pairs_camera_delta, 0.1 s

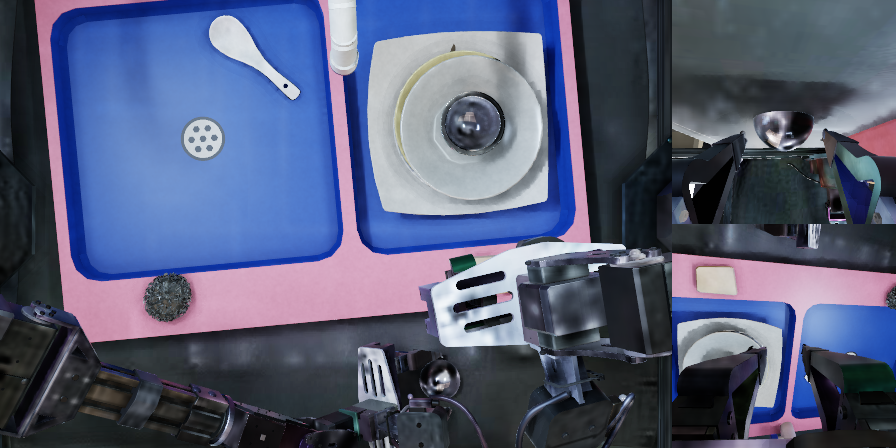R 115 46 570, -21 3 98, -96 18 -22, 26. L 128 200 841, 78 -13 61, -14 -99 -3, 62. Camera 859, 1 1 -100

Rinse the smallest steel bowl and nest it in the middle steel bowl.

R: position x=+0 y=+0 z=+0 grip=+1 | L: position x=+2 y=-5 z=+3 rotation rx=-1.0 ry=-0.4 rz=-0.6 grip=-5
